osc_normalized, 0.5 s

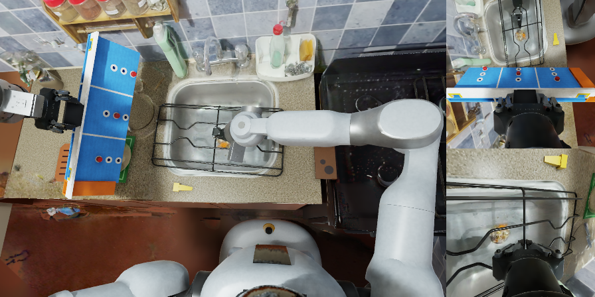R 453 191 427, 21 48 -85, 7 86 50, 6. L 405 490 774, 26 2 -97, -95 18 -25, 56. Camera 148 7 1363, 26 16 -95, 3 -99 -16

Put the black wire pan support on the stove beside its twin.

[0.001, 0.000, 0.290, -0.001, -0.005, 0.000, 1.00, 0.000, 0.000, 0.000, 0.000, 0.000, 0.000, 0.71]
